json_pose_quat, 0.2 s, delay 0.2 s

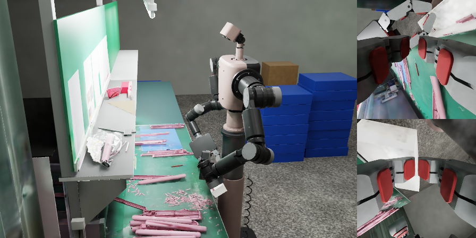R 108 88 15, -33 69 -65, -87 4 48, 9. L 190 127 108, -20 -85 -48, 20 45 -87, 23. Camera 533 1834 1027, -10 -93 -34, -99 11 0
{"right": {"position": [0.108, 0.088, 0.015], "rotation": [0.090, -0.560, 0.715, 0.409], "gripper": 0.009}, "left": {"position": [0.190, 0.127, 0.108], "rotation": [0.036, -0.141, -0.850, 0.507], "gripper": 0.023}}

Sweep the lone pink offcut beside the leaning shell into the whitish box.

{"right": {"position": [0.108, 0.089, 0.013], "rotation": [0.105, -0.568, 0.713, 0.398]}, "left": {"rotation": [0.035, -0.141, -0.849, 0.507], "gripper": 0.024}}
